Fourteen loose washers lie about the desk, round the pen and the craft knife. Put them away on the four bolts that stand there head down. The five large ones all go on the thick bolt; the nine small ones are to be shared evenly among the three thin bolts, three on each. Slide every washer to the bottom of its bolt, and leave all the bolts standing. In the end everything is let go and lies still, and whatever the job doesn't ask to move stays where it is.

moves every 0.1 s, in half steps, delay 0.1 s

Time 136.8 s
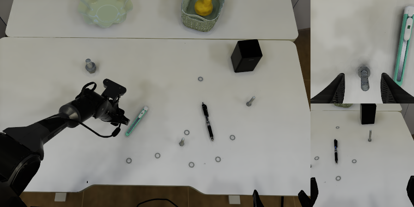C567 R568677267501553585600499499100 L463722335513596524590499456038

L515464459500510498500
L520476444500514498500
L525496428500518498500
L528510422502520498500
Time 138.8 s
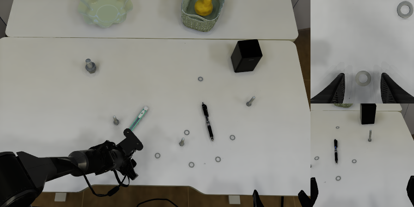C567 R568677267501553585600499499100 L476738301524595521568499427038

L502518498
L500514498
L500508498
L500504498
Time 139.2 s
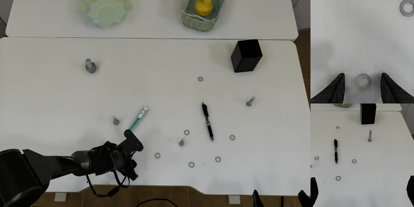C567 R568677267501553585600499499100 L476740301525595521568499427038

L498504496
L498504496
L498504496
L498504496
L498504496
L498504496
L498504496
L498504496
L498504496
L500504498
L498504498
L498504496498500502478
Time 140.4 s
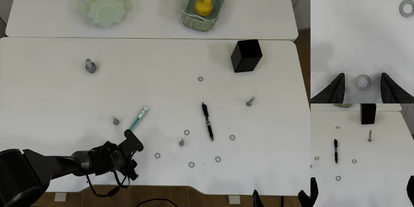C567 R568677267501553585600499499100 L476740301525594521568499427034

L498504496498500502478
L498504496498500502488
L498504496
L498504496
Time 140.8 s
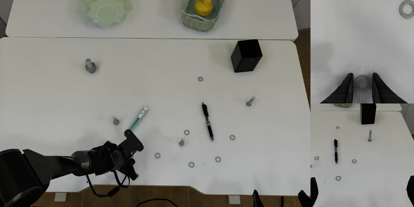C567 R568677267501553585600499499100 L476740301525594521568499427019

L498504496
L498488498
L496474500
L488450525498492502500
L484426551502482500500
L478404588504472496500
